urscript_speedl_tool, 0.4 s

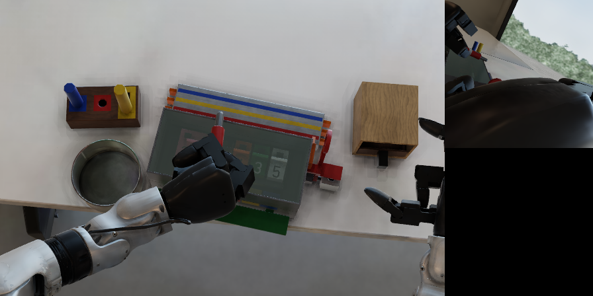R 224 856 260, -81 -11 58, 55 -47 69, 95, tips -32 21 133, -36 130 126, -56 38 53. L -11 914 279, 9 66 75, 99 1 -12, 17, tips 28 71 126, 29 95 124, 58 42 50. Camera 1020, 0 95 30, 100 0 0

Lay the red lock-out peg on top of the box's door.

speedl(in_tool([0.000, 0.000, 0.000, 0.00, 0.00, 0.00]), a=5) # right
rq_move(0) # right
set_thumb([0.000, 0.000, 0.000]) # right
set_index([0.000, 0.000, 0.000]) # right
set_middle([0.000, 0.000, 0.000]) # right
speedl(in_tool([0.000, -0.001, 0.001, 0.00, 0.00, 0.00]), a=5) # left
rq_move(255) # left
set_thumb([0.000, 0.000, 0.000]) # left
set_index([0.000, 0.000, 0.000]) # left
set_middle([0.000, 0.000, 0.000]) # left
